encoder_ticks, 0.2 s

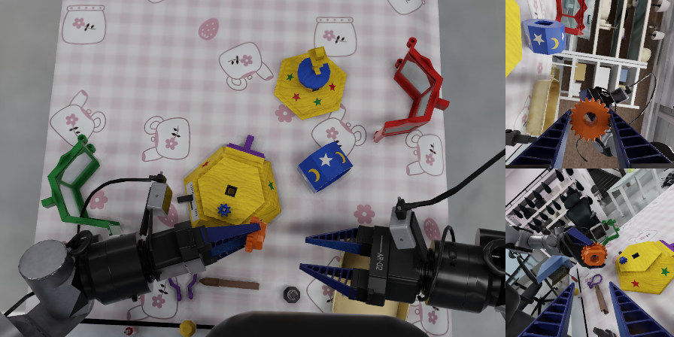R joints 10 -51 15 -117 -126 55 -152, 220 -62 156, 17 98 -12, 79 -21 -57, 48. L joints 3 51 -35 -111 150 36 115, 248 17 148, 34 -94 -2, 15 4 99, 51. Camera 162 15 968, 21 1 -98, 3 -100 0
2156,1471,2223,719,618,2671,322,48,2079,2624,1644,784,3750,2462,3361,51

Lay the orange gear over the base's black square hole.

2166,1499,2196,718,644,2693,342,49,2092,2598,1654,792,3738,2482,3363,11
